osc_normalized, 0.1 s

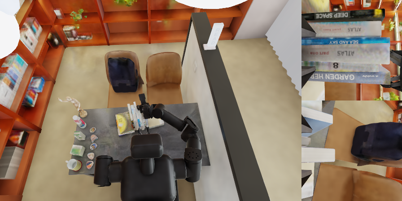R 551 36 237, 66 16 -74, 24 -97 -1, 60. L 395 48 100, 98 22 1, 22 -98 0, 50. Camera -109 -29 1480, 49 0 -87, -5 -100 -2

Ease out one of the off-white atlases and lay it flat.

[0.000, 0.000, 0.000, 0.000, 0.000, 0.000, -0.12, 0.014, 0.002, -0.002, 0.000, 0.000, 0.000, 0.06]
